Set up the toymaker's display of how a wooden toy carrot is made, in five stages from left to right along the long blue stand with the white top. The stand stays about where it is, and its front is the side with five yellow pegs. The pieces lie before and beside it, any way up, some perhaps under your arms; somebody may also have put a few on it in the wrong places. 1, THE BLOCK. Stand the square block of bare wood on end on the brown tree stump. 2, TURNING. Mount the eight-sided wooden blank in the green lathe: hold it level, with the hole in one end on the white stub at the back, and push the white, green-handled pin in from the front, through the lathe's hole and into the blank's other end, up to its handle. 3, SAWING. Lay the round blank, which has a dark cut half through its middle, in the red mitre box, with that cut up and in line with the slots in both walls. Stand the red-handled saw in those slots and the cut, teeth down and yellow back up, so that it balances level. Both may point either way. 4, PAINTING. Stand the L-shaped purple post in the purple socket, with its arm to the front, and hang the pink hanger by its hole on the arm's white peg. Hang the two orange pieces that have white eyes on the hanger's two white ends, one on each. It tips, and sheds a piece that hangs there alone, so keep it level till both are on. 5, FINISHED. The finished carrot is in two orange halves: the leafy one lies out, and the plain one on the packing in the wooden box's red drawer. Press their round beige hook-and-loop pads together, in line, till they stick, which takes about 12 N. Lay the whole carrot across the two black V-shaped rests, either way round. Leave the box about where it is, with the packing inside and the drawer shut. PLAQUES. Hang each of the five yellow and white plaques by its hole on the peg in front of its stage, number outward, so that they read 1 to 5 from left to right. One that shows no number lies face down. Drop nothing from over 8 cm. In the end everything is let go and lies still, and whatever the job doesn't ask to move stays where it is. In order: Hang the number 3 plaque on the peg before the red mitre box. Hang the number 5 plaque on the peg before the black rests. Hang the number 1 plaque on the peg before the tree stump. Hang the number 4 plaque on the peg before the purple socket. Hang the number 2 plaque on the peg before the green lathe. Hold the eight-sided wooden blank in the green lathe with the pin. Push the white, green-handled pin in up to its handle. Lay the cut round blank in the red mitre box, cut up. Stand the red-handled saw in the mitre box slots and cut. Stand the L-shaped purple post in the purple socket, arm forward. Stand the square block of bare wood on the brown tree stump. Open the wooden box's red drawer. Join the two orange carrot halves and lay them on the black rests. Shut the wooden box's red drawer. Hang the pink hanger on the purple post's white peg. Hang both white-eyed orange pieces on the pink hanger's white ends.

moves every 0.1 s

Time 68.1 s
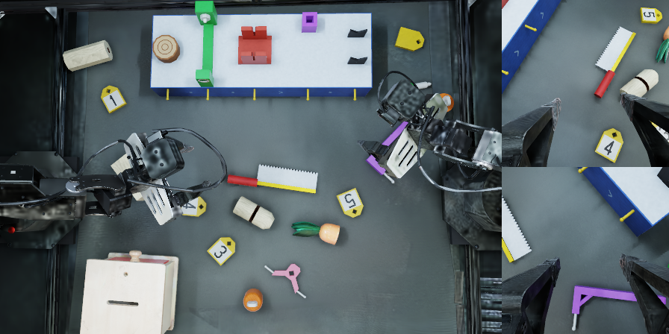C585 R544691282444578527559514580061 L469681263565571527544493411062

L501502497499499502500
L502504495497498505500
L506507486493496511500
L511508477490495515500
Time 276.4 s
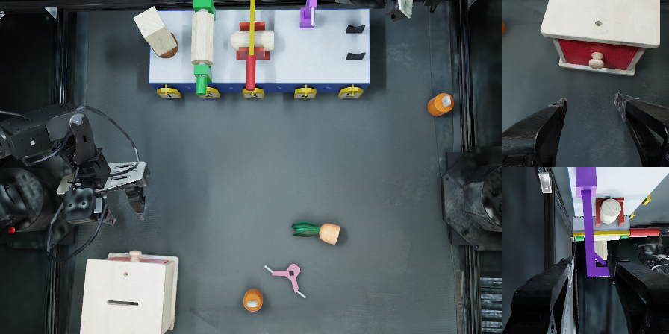C585 R526666334422562504495501400033 L432689233511569428401504488049

R502502500 L499516471505521504500
R502502500 L500512480503514502500
L502506491502507501500
L503502496501503499500
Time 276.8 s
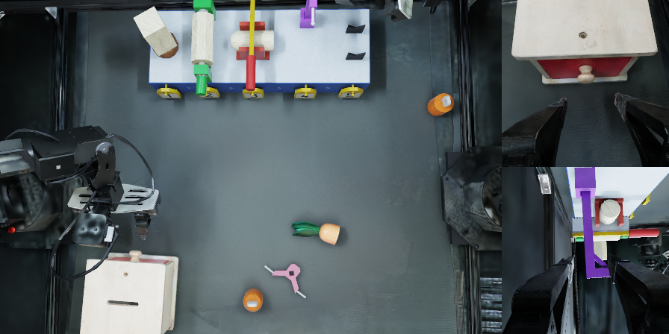C585 R526667334422562504495500400033 L430694227497571430400500504049

L504499499
L503499499
L503499499
L503499499
L503499499
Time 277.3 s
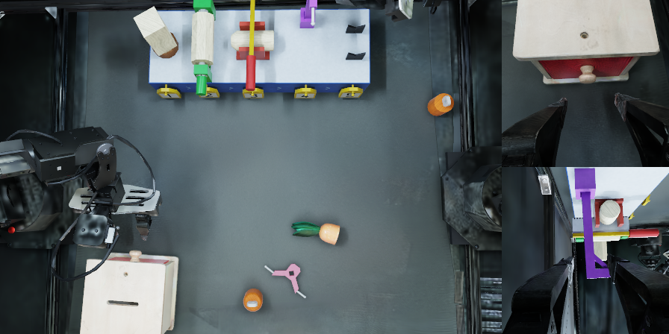C585 R526667334422563504495500400033 L431694227497571430400500504049

hold
hold
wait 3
L498503497500500501500
L494507494500500502500
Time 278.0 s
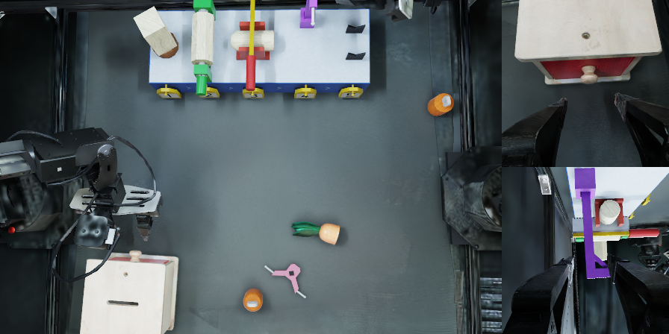C585 R526667334422562504495500400033 L431694226498572430400501505049

L493511489
L492515485
L492519482
L492520481
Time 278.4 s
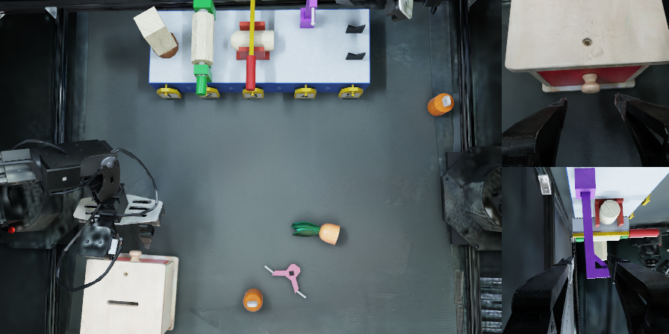C585 R526667334422562504495500400033 L431698221498572430400501505049

L492518483
L492516486
L492511490
L493508494
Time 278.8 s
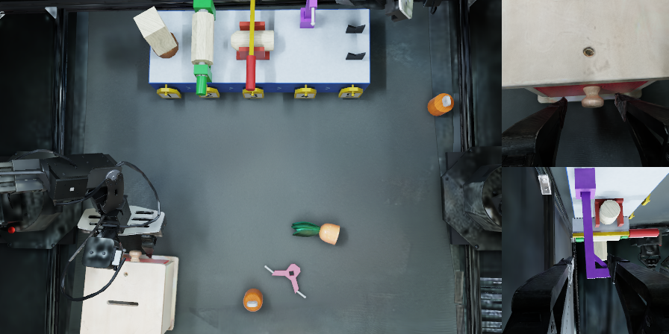C585 R526667334422562504495500400033 L431702217498572430400501505049

L497504497
L500502499500499501500
hold
hold
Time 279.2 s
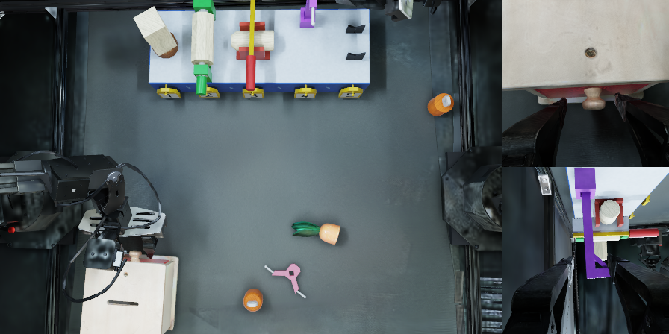C585 R526667334422562504495500400033 L431703217498572430400501504049

L499500500500500501464
L499500500500500500464
L499500500500500500477
L498500500500500501490
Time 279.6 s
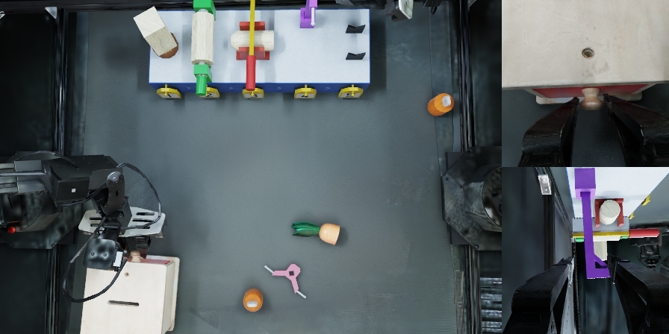C585 R526667334422562504495500400033 L431703217498572430400501504024

L499500500500500500490
L499500500500500500490
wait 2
L499500504
L500500507
L500500515
L501501523
L503500530
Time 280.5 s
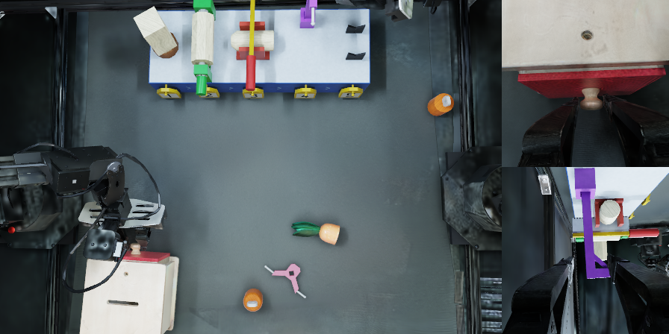C585 R526667334422562504495500400033 L431703222498572430400501504024

L503500533
L503501535
L503501536
L502501533
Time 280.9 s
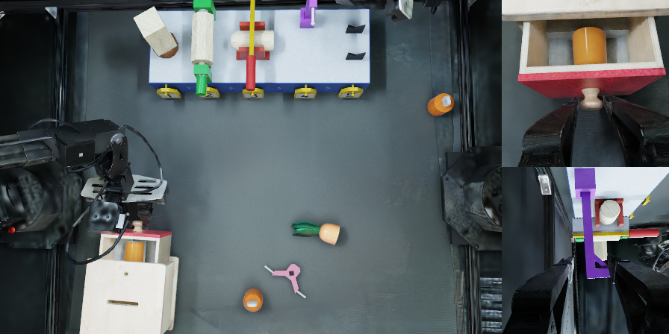C585 R526667334422562504495500400033 L432703233498572430400501504024

L502501531
L502500524
L501501518
L501501510
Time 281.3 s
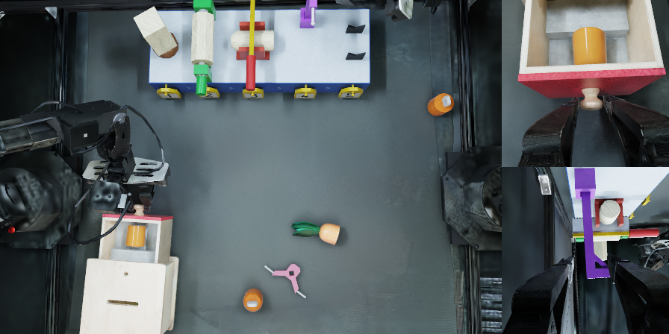C585 R526667334422562504495500400033 L432703240498572430400501504024

L500501506
L501500504
L500500504
L500501503
L500501502
L500501502
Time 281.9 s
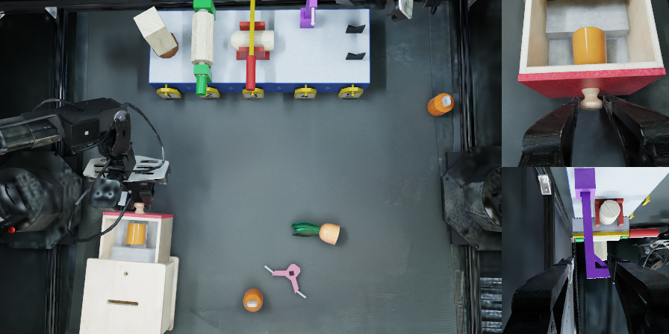C585 R526667334422562504495500400033 L432703241498571430400501504024

L500500502
hold
hold
hold
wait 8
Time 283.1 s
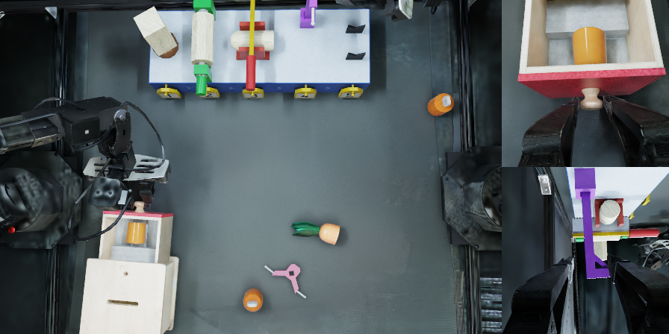C585 R526667334422562504495500400033 L432703241498572430400501504024

R499500493500496500528 L500500500500500500523
R498500484501492499528 L500501499500500500523
R497502466503482499516 L501500500500500500516
R495502449505473499500 L501499498
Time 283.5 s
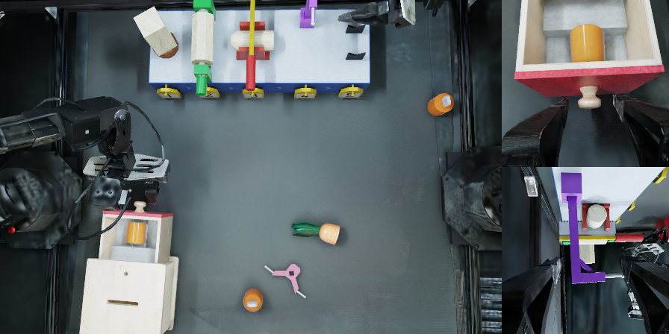C585 R527668328423563495508501400060 L432703242497572431400500505045

R493500433506465499500 L502496500500500499500
R493500426507460500500 L503493502500500497500
R494503424508458500500 L503487507
R495505426507458500500 L504484512
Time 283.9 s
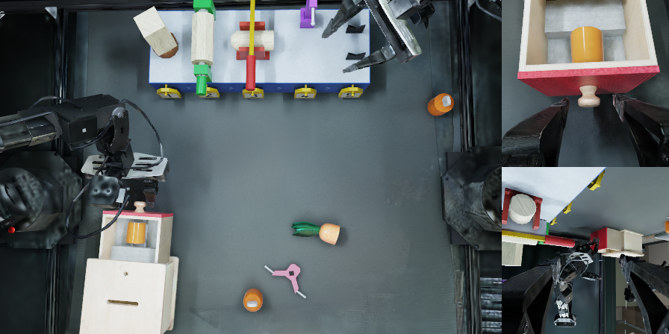C585 R526670304433565465552508415060 L432701243498572430400501505045

R496506429507458499500 L504475513503500498500
R496507431507457499500 L503467511505501499500
R496510435507457500500 L502460500511501499500
R496513439507457500500 L500457490516502499500
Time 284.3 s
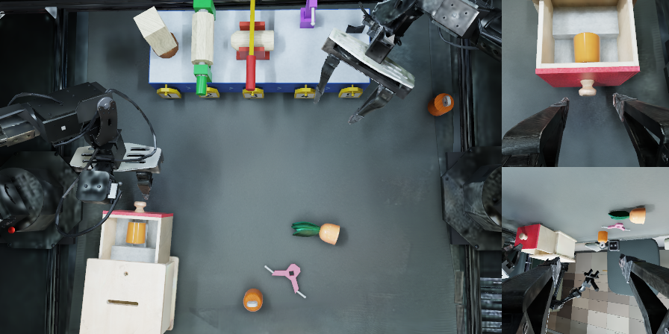C585 R525674281458569442587512452060 L432691245498577437400500503045

R496514444507458500500 L496468476520503499500
R496515446508458499500 L493479469522504498500
R496516449508458499500 L495496471520503497500
R496517451507457500500 L496507475518503497500
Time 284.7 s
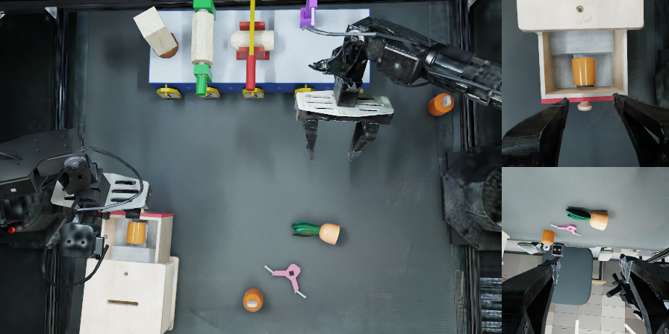C585 R525680263491575434599513501060 L431685236498591458400500504045

R496519454507457500500 L498513483513502498500
R495520456507457500500 L499512488509502498500
R495521458508457500500 L501508493504501499500
R495522460508457500500 L504504497
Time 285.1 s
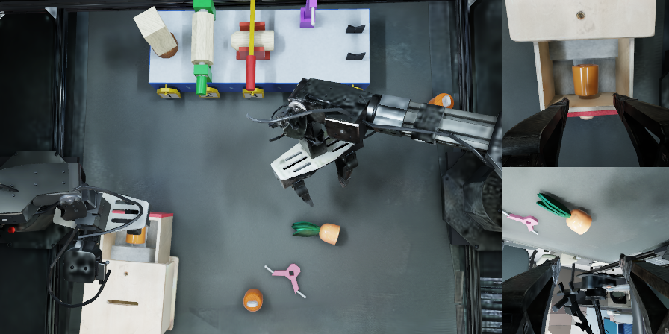C585 R524688248524580444586510551060 L431688233499594467400501505045

R495524463507457500500 L504501499
R495525465507458500500 L503500498
R495524471507461501500 L503499498
R494523474506463501500 L503499499
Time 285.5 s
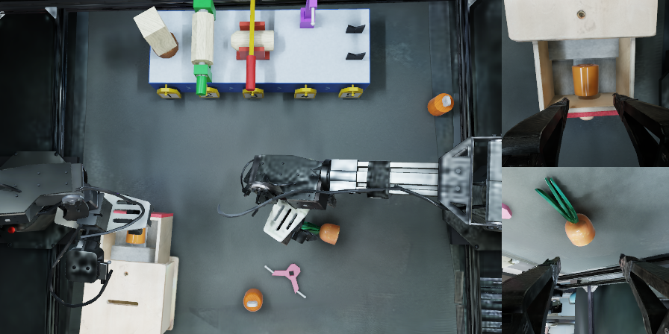C585 R523698237547582468551504586060 L431688233498594467400500505045

R495516483504472501500 L503499498
R496511489503481501500 L503499498
R496503496502490502500 L503499498
R496500499501495502500 L502499499
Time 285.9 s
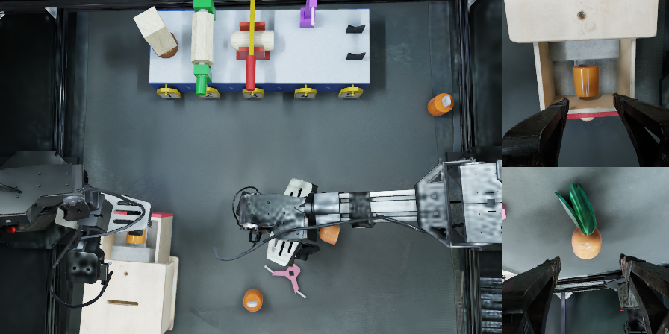C585 R523702234553583481533501594060 L431688233498594467400500506045

R496497499
R496497499
R496497498
R496496498
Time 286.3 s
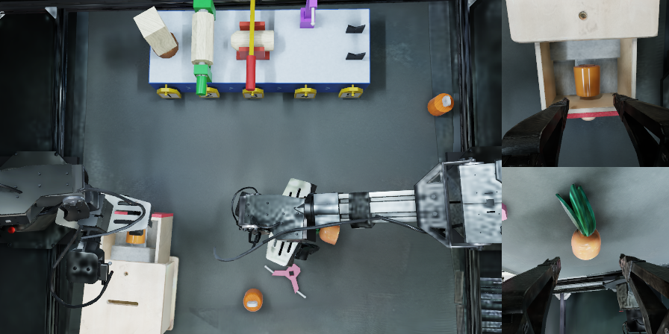C585 R522702234552583482532501595060 L431688233499594467400500506045

R497497499
R499498499
hold
hold
R499498499
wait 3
R504502500500500499500 L497505498
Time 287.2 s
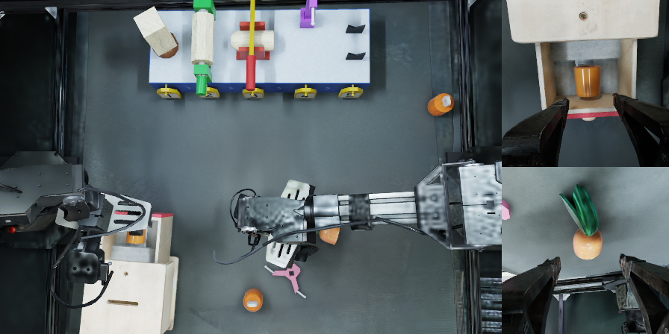C585 R522702233552584482531501595060 L432688232499594467400501505045

R508506499 L495510497500500501500
R512512499 L494518494
R515517496 L493524491501501502500
R517519496 L493527490
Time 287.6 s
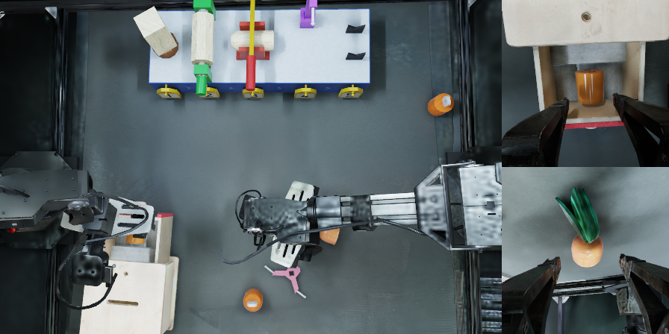C585 R525706233552583483531501595060 L432693231499595468400501506045

R518520495 L492528490
R516518496 L492522493
R515515497 L493517496
R511510498 L497508497500500501500
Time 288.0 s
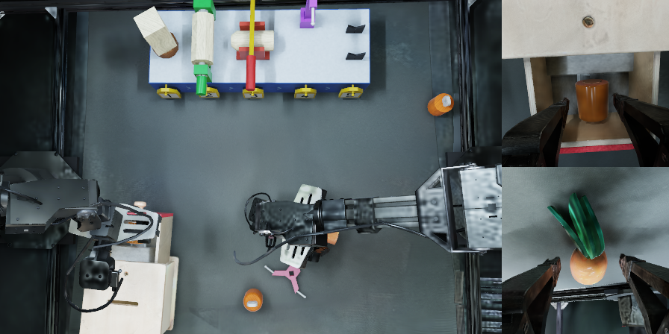C585 R529712232552584483530501595060 L432699228500595468400502506045

R508506499 L500503498500500500500
R503502499 L499501499
R500500498500501500500 L498501499
R499499499 L498501500
L498501499
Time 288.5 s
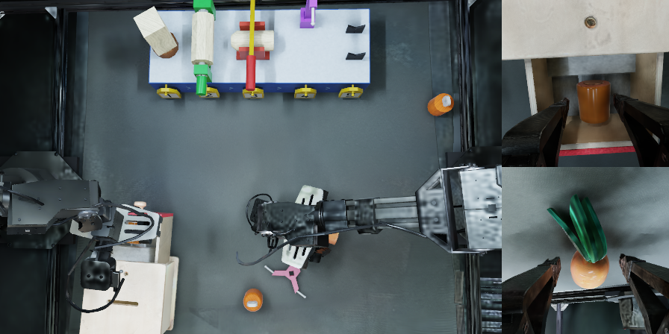C585 R529713231552584483530501595060 L432699228500595468400502506045

L498501499
L498501499
L498501500
hold
L498502501
L498502500
L498501500
L498501500
L498501500
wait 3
R501501500 L499502500
R501501500501499500500 L499505499
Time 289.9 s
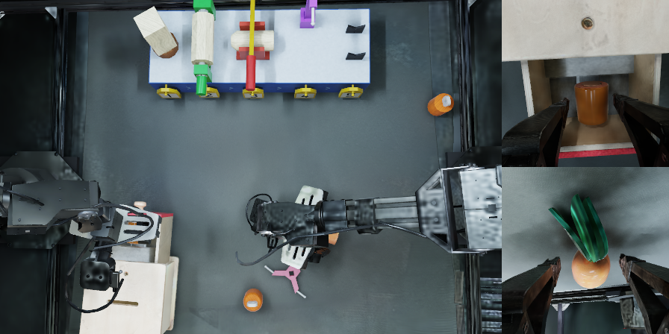C585 R529713231552584482531501595060 L432700228499595468400501506045

L498506498
R502501500502498500500 L499507498
R502501499502498500468 L499505499500501500480
R502501500501499500468 L499503500500501500480
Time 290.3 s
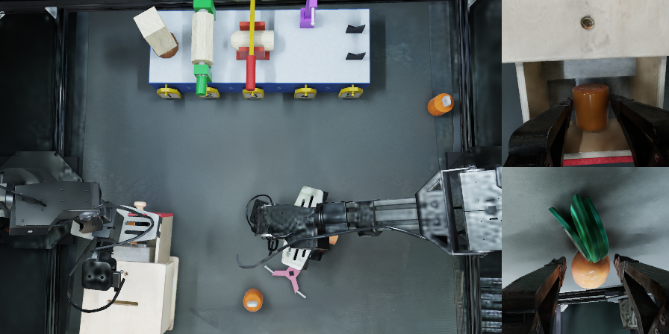C585 R529713231552584484530500595043 L431702228500595468400501505037

R501501500501499500480 L499501500500501500488
R501500500500500500491 L499501500500500500490
R500499500500500500491 L499501500500501500490
R501500500500500500491 L499501499500501500490
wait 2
L502494500500500499490
L505487500500500497490
R501495500 L504479500
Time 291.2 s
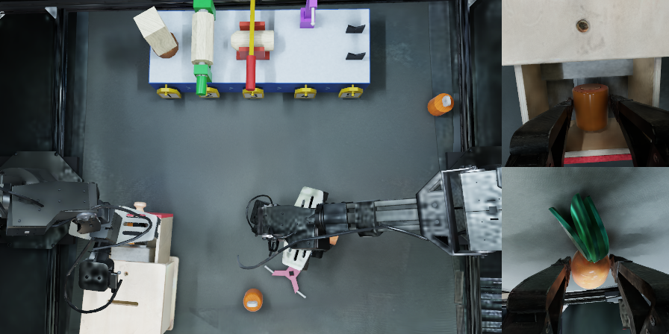C585 R529713231552584484530499596038 L431700227500595468400502506036

R501491499 L502474500500500499490
R501482499499500499490 L504468500
R500474499498501499490 L505464500
R499475499 L507463501
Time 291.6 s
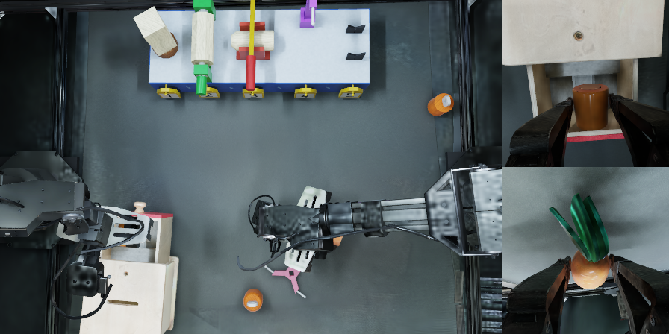C585 R531707231553583484529500596038 L430691227499595468400501507036

R496479499 L506465501
R495488500 L508470501500499497490
R494493500 L510475501500499496490
R495496501 L508486501501499498490
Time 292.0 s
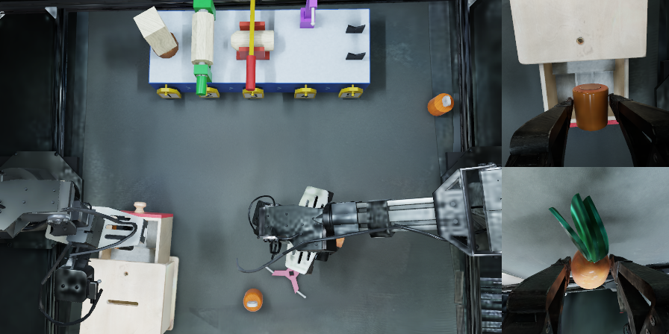C585 R531704231554583484529500596038 L430684227499595468400502507036

R495497500 L504496501501499500490
R495497501 L503499501
R494497501 L504497500
R496498501 L504497501
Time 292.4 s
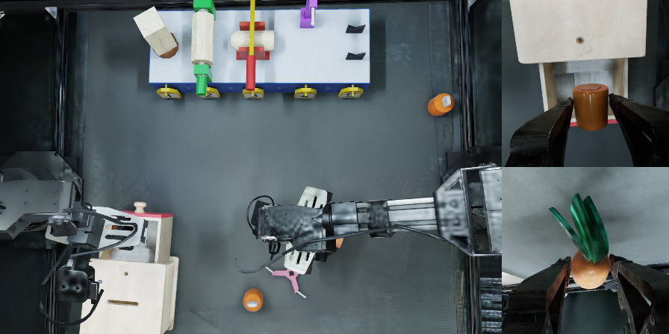C585 R530703231553583483529500596038 L430684227499595468400501507036

R498499500 L504497501
L504497501
L504497501
L504497501
L504497500
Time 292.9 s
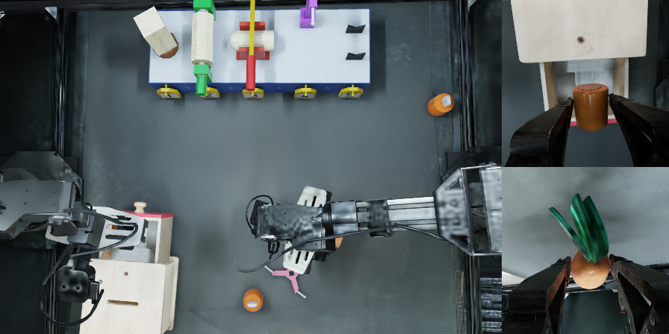C585 R530703231553583483530501595038 L430684227499595468400501507036

L503498500
L502498500
hold
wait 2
R502501502500497501490 L505499501499497501490
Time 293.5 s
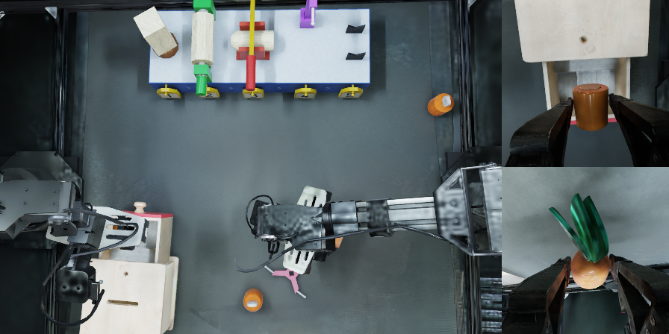C585 R530703231552583483530501595038 L431683227500595468400502506036

R505502502500493502490 L510498502498493503490
R504502505500483505490 L525495505495484505490
R504502506500473507490 L538492508493477506490
R502501506501465508490 L546496511490470510490
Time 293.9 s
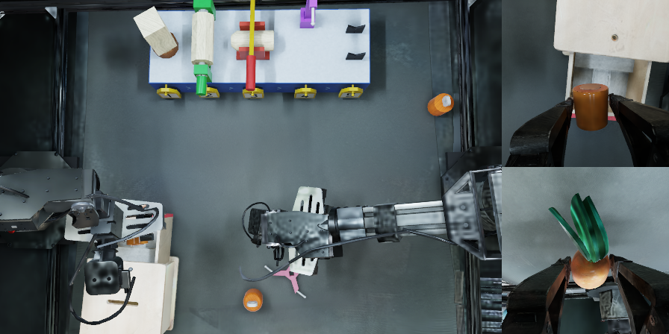C585 R529703233548587493509503600038 L441682229500593463401495486036

R501501507502461508490 L549499511489467512490
R500501507502459506490 L550502512488466513490
R499500509503459505490 L551503512488466512490
R499500509504458503490 L552505512489465512490
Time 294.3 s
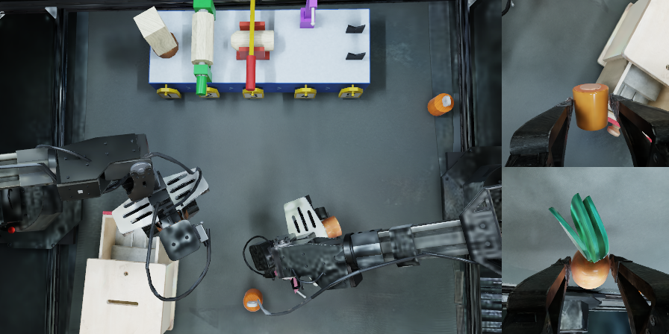C585 R526702235537591515461501592038 L458683234504587451418475448036

R499500510505458501490 L553506513489465512490
R499501509505458499490 L554507513489465511490
R500501509506458498490 L554509513488465511490
R499500509507459496490 L554510513489465511490
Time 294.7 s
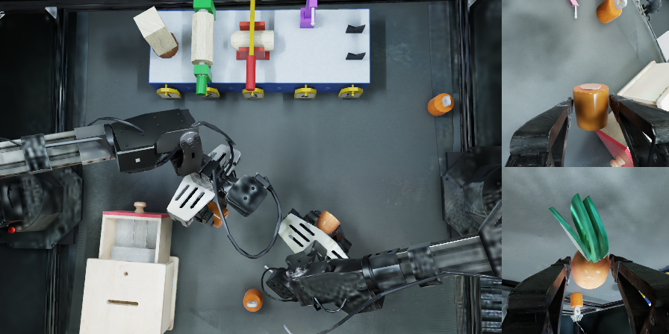C585 R524701238525591533425497566038 L475687238511582444448457426036

R499501509508459494490 L556511514489465510490
R498500510509459492490 L553511513490468509490
R498500510510459491490 L551510513491471508490
R498500509511460490490 L543506510494479505490
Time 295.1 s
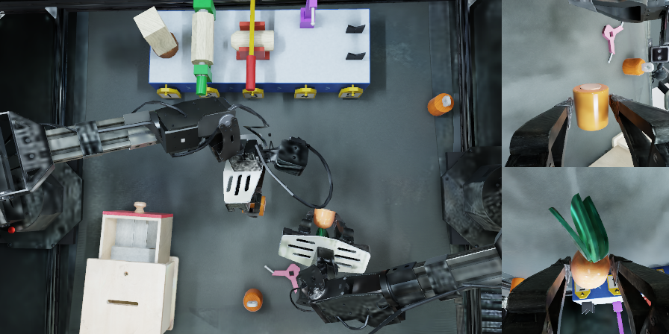C585 R522699240509585552401500517038 L495694243524577441492441419036

R498500509511460489490 L536503508496485502490
R499501509512460487490 L525497504498493499490
R498501509513461487490 L516494502499497498490
R498501508514461485490 L508491501
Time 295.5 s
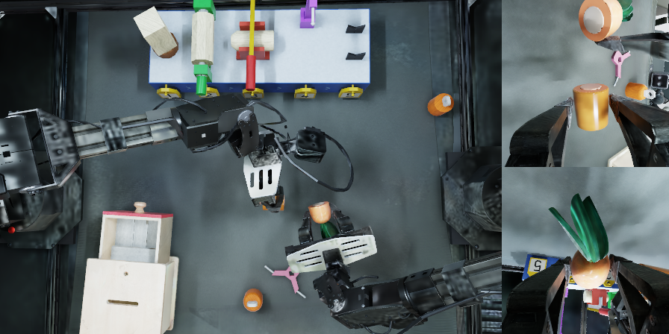C585 R520698243492578562405514471038 L503696245527576442502439421036

R497501508515462485490 L504491500
R496500507516462484490 L502490499
R497500508517463483490 L502491499
R498501508518464482490 L502490500
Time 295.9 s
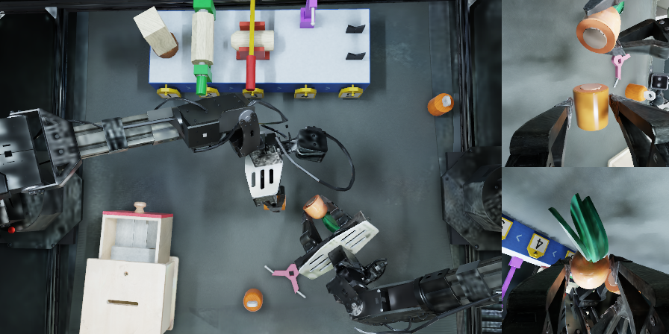C585 R518697245476569568430536438038 L503696245528576442502439421036

R498501509518464481490 L502490500
R498502508519464481490 L502490500
R498502508520465481490 L502492500
R497503507520468481490 L501492501
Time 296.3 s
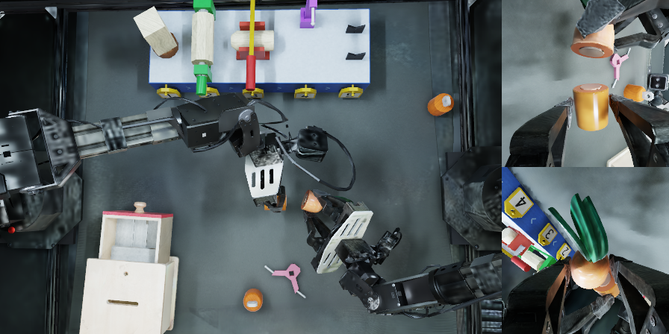C585 R516696247460561569468561427038 L504695245528576442501439421036

R496503506520470482490 L501495500
R492505505516477485490 L500497500
R488506503513483489490
R489507503508490492490
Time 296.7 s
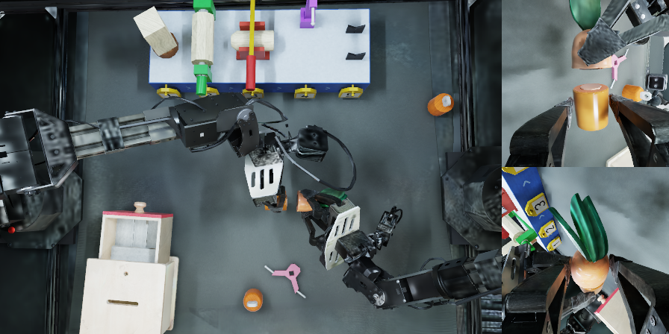C585 R513695248451556566494574433038 L504694245529576442500439421036

R491509503506495495490
R494505502504497497490 L499502500
R497503501503498498490
R499503500502498498490
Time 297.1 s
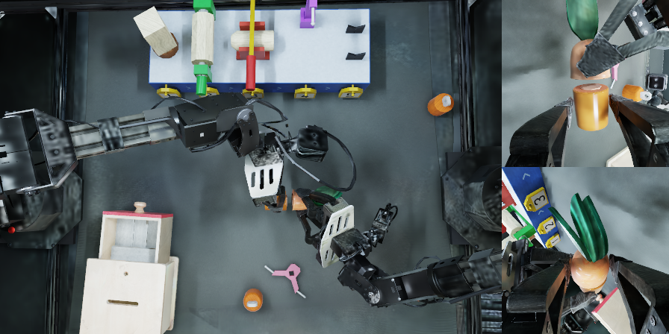C585 R511695248450556566496575434038 L504694245529576442500439421036

R500504500502498498490
R500504501503498498490
R500504501503498498490
R500504502503499497490
R501504501503499498490
R501504502502499498490
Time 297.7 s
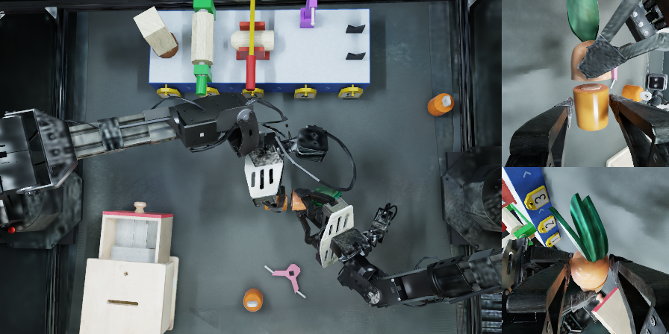C585 R511694248450555566496576435038 L504694245529576442500439421036

R501505501
R501505501
R501504501
hold
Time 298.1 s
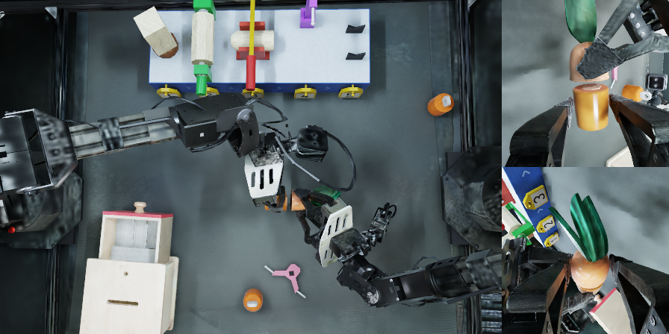C585 R510695248450555567498576435038 L504694245529576442500439421036

R502501500
R501501501
hold
R501501501
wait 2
L500501500
R500501500501499499490 L501500498
R498499499 L502500498500499500490
R497499498501497499490 L504500498500498500490
R494498499502496500490 L507499497500497499490
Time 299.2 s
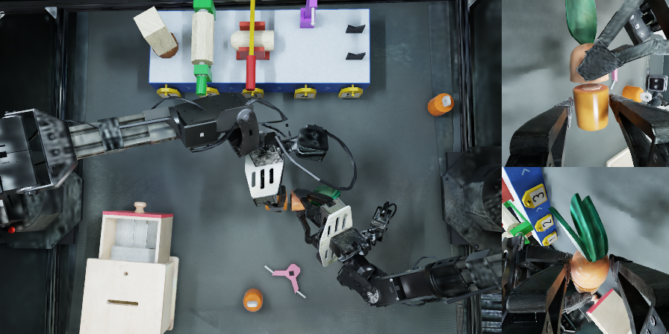C585 R510695248449555566500577436038 L504694245530576442501439421036

R492497498502495500490 L508499497499496499490
R491497499502495500490 L509498495499496499490
R489496499502494501490 L511498495499495498490
R489496498501495501490 L511496495499495497490
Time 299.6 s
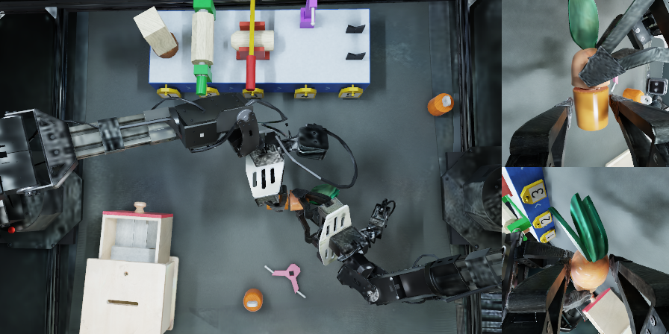C585 R510696248448555565504578438038 L505694245531576443503439421036

R488494498501495502490 L512496495498495497490
R488493498501496502490 L512495495498496497490
R489492498501496503490 L512493495499496497490
R489492498501497503490 L512493496499496497490
